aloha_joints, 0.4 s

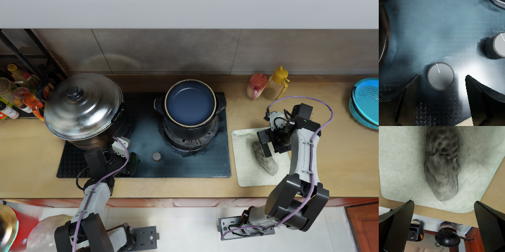R joints -30 92 74 -61 -10 -40, 261 -373 113, 24 6 -97, 19 -98 -1, 87. L joints 13 79 29 4 37 28, 315 211 46, 68 -46 -57, -53 -85 6, 65. Camera 6 1 938, 44 -5 -90, -11 -99 1
[0.226, 1.370, 0.500, 0.077, 0.649, 0.484, 0.75, -0.525, 1.608, 1.284, -1.068, -0.174, -0.704, 0.99]

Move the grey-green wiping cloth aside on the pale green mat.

[0.228, 1.349, 0.511, 0.124, 0.695, 0.493, 0.76, -0.525, 1.608, 1.284, -1.068, -0.174, -0.704, 1.00]
